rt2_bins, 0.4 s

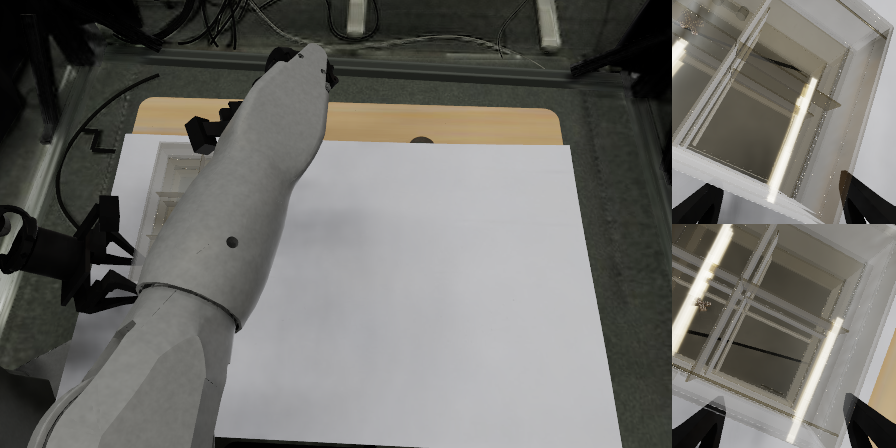R 562 138 87, -48 20 -85, 14 98 15, 73. L 357 48 77, 56 -37 -74, -13 -92 36, 71. Camera 508 -273 726, 19 35 -92, 86 -50 -2

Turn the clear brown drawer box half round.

0 145 125 124 124 131 123 51 110 130 126 128 125 125 53
